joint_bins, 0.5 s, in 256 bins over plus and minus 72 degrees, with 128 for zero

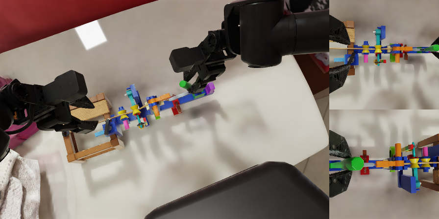R joints -87 -52 103 -117 -42 50 35, 391 -130 211, 0 30 -95, 100 1 0, 22. L joints -100 68 -106 -128 43 46 -45, 371 165 295, 0 -39 -92, -100 2 0, 39. Camera 168 29 942, 23 -8 -97, -33 -94 0

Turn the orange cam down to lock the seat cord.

128 128 128 128 128 128 128 0 126 137 126 128 122 121 121 108
